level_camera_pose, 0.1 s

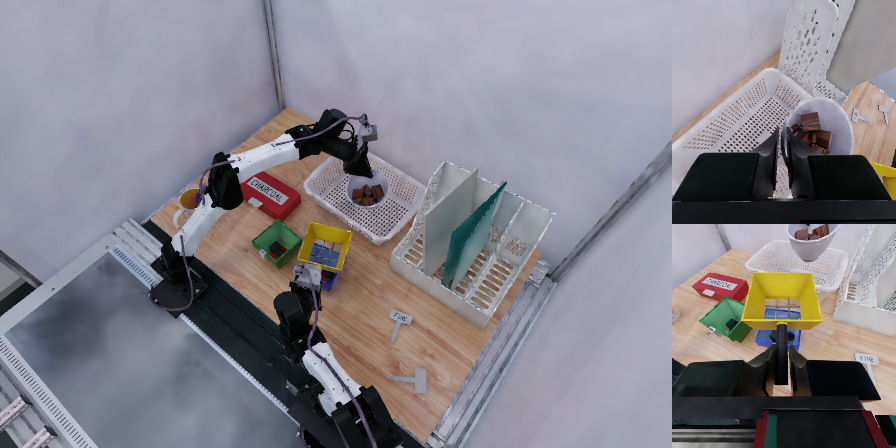R -60 1071 523, 25 22 94, 97 2 -26, 17. L 102 1019 859, 89 44 -9, -1 -19 -98, 7. Camera 1235, 0 84 55, 100 0 0
R485768381525522594597502474017 L525755465589544491499481402007

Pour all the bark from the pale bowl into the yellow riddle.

R485772379515524596599499485000 L523751457586546478482488402000
